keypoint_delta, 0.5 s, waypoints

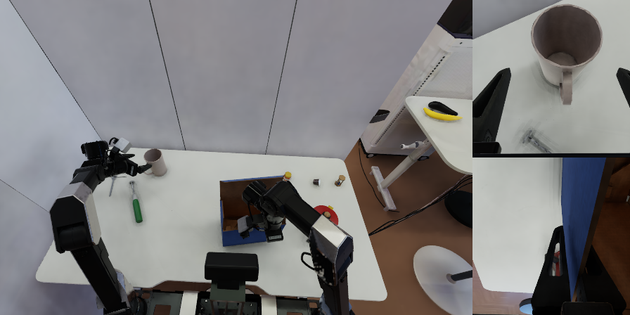R 131 724 265, 7 100 5, -13 -4 99, 10. L -366 716 539, 42 58 70, 86 0 -51, 96. Camera 853, 2 78 62, 100 -3 0

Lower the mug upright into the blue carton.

R508478487490503515486490546 L534539541499501505488501503
